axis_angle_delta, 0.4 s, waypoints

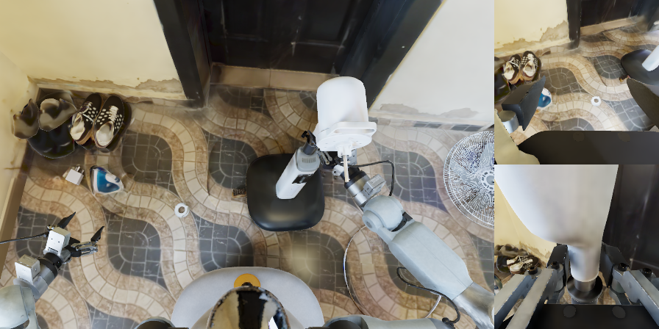R 547 -192 661, 83 55 -7, 54 -83 -8, 30. L 304 459 577, 76 -30 -58, -38 -92 -2, 92. Camera 152 3 1675, 28 0 -96, 0 -100 0

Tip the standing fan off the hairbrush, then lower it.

right position: 0.3 -1.7 -0.6; rotation: 0.93 0.27 -0.25 3.7; gripper: 1.0
